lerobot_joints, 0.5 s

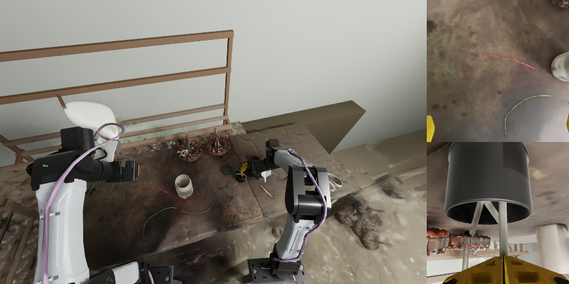R joints -7 112 75 -44 -46 103, 393 -179 77, 20 70 -68, -96 28 0, 1. L joints 12 78 98 -82 6 11, 281 295 308, 49 1 -87, 0 -100 -1, 94. Camera -44 -8 817, 65 -4 -76, -7 -100 0
{"right_j1.pos": -7.4, "right_j2.pos": 111.8, "right_j3.pos": 74.9, "right_j4.pos": -43.9, "right_j5.pos": -46.3, "right_j6.pos": 102.6, "right_grip.pos": 1, "left_j1.pos": 12.3, "left_j2.pos": 77.8, "left_j3.pos": 98.5, "left_j4.pos": -82.1, "left_j5.pos": 5.5, "left_j6.pos": 10.8, "left_grip.pos": 100}

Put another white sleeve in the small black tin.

{"right_j1.pos": -7.7, "right_j2.pos": 112.5, "right_j3.pos": 73.8, "right_j4.pos": -43.6, "right_j5.pos": -46.2, "right_j6.pos": 101.7, "right_grip.pos": 0, "left_j1.pos": 12.3, "left_j2.pos": 77.8, "left_j3.pos": 98.5, "left_j4.pos": -82.1, "left_j5.pos": 5.5, "left_j6.pos": 10.8, "left_grip.pos": 100}
